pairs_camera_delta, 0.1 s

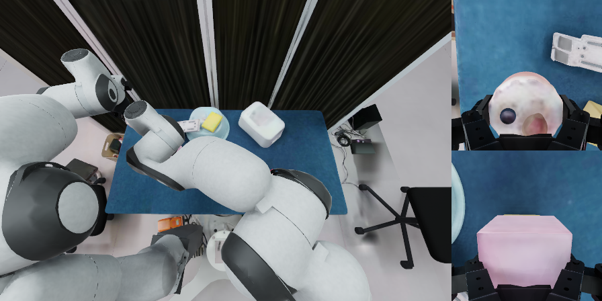R -245 6 765, 3 37 93, -39 86 -33, 57. L -422 -141 754, -3 37 93, 100 -1 3, 64. Camera 858, 0 -36 -93

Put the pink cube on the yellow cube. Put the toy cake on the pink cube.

R: position x=-11 y=-6 z=+18 rotation rx=+1.0 ry=-1.3 rz=+0.5 grip=-41 | L: position x=-2 y=-1 z=-2 rotation rx=+0.6 ry=+1.9 rz=+0.7 grip=-40
